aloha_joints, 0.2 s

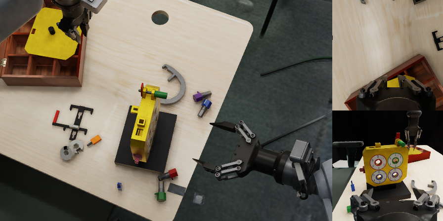R joints -40 61 -6 92 17 -14 -61, 418 81 117, 5 93 -36, 100 -5 0, 90. L joints -23 -34 69 -63 0 1 72, 559 456 93, 4 5 -100, -99 14 -3, 25. Camera 108 33 1015, 35 15 -92, 40 -92 0
[-0.393, -0.600, 1.200, -1.103, 0.008, 0.019, 1.256, 0.27, -0.706, 1.069, -0.108, 1.598, 0.291, -0.246, -1.073, 1.00]

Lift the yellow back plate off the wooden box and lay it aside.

[-0.397, -0.598, 1.192, -1.051, -0.014, 0.021, 1.275, 0.29, -0.706, 1.069, -0.108, 1.598, 0.291, -0.246, -1.073, 1.00]
